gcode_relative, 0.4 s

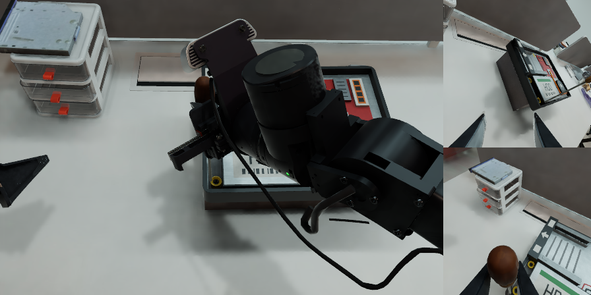R 326 7 307, 72 50 -48, 58 -81 2, 23. L 297 240 213, 71 -64 -29, -31 -65 69, 44. Camera -11 -3 701, 57 -1 -82, 0 -100 2

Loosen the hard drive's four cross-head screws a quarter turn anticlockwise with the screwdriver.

T1 G91 G1 X-2.7 Y3.8 Z0.9 A-0.5 B-0.4 C-22.1 S0.0
T2 G91 G1 X0.0 Y0.0 Z0.0 A0.0 B0.0 C0.0 S44.2
